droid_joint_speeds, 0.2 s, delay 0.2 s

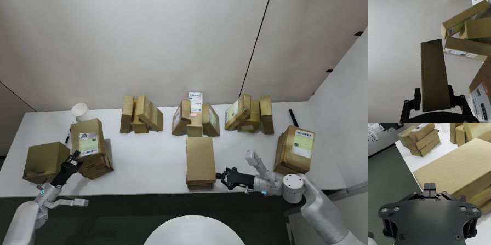R joints -3 72 -6 -127 75 31 33, 331 -97 219, 26 91 -34, 87 -37 -32, 0. L joints 69 65 -50 -92 34 -40 34, 400 467 243, 88 -48 7, 9 3 -100, 45. Camera 105 -3 1030, 50 5 -87, 2 -100 -4

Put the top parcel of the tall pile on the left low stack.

[0.00, 0.00, 0.00, 0.00, 0.00, 0.00, 0.00, 1.00, -0.22, -0.13, -0.03, -0.05, -0.15, 0.00, -0.55, 1.00]
